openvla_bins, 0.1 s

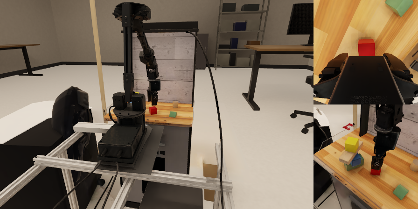R -21 -17 844, 1 94 34, 30 32 -90, 51. Camera 341, -1 -94 -35

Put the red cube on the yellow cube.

128 128 128 128 128 128 253
